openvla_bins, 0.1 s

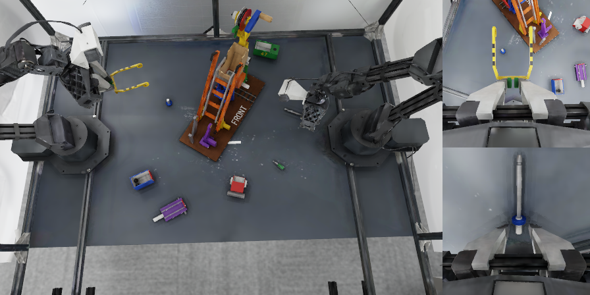R 312 -102 1021, 11 34 93, 41 -87 27, 32. L -289 -159 757, 48 9 87, 35 89 -28, 18. Camera 968, -1 -30 -95

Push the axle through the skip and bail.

128 128 128 128 128 128 133 128 128 128 128 128 128 0
